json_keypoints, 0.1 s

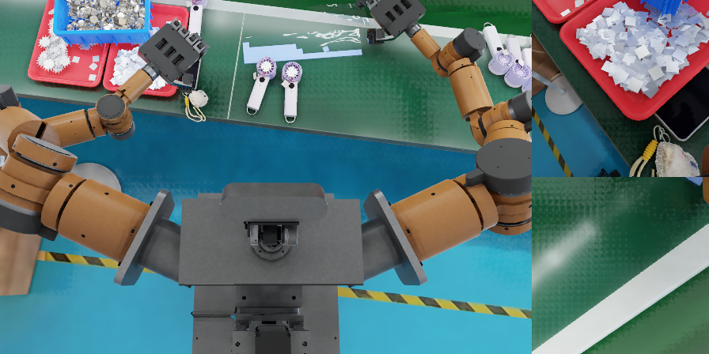R 716 -355 30, 21 5 -98, -98 -5 -21, 81, tips -96 -68 154, -125 -151 153, -101 -171 151, -37 -90 43, -19 -109 35. L 495 240 116, 7 7 -99, 99 -8 7, 63, tips -95 71 152, -112 136 153, -88 155 151, -37 90 42, -19 109 35. Camera -154 20 1358, 23 -1 -97, 0 -100 1
{"right": {"points": [690.8, -361.2, 147.5, 765.3, -352.7, 41.1, 666.5, -357.3, 19.6], "thumb": [-95.9, -68.2, 153.7], "index": [-125.2, -150.9, 153.2], "middle": [-100.9, -170.7, 151.3], "ring": [-37.2, -90.4, 43.0], "little": [-18.8, -109.0, 35.1]}, "left": {"points": [485.9, 231.2, 234.9, 536.1, 236.9, 118.4, 453.4, 243.5, 112.7], "thumb": [-94.9, 71.0, 151.6], "index": [-112.1, 136.4, 153.4], "middle": [-87.7, 154.7, 151.2], "ring": [-36.8, 90.4, 42.5], "little": [-18.6, 109.2, 34.6]}}

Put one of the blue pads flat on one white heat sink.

{"right": {"points": [690.8, -361.4, 145.5, 764.9, -352.7, 39.0, 667.0, -357.2, 17.7], "thumb": [-96.0, -68.4, 153.6], "index": [-125.3, -151.0, 153.2], "middle": [-101.4, -171.3, 151.1], "ring": [-37.6, -90.7, 42.3], "little": [-18.8, -109.1, 35.2]}, "left": {"points": [485.8, 231.4, 234.9, 535.7, 237.3, 118.4, 453.8, 243.8, 112.8], "thumb": [-94.4, 71.6, 151.1], "index": [-112.4, 136.8, 153.4], "middle": [-88.0, 155.1, 151.2], "ring": [-37.1, 90.7, 42.3], "little": [-18.7, 109.4, 34.6]}}
